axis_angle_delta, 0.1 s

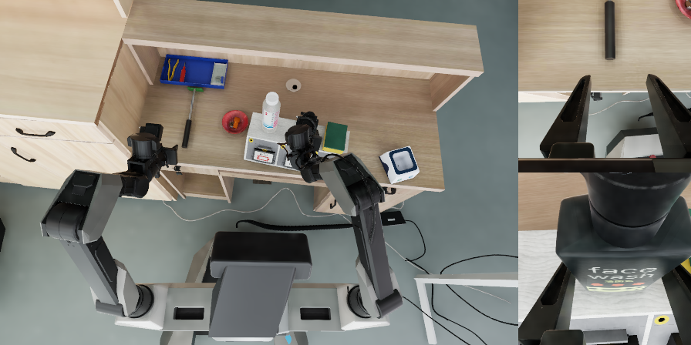R 515 -180 136, 83 -22 -52, -24 -97 4, 62. L 433 262 179, 74 -8 -67, -10 -99 1, 45. Camera 54 -10 1018, 33 -1 -94, 0 -100 1

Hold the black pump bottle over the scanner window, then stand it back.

right position: -0.5 -5.2 5.8; rotation: 0.36 -0.83 -0.43 3.8; gripper: 2.1
left position: 0.0 0.0 0.0; gripper: 4.5
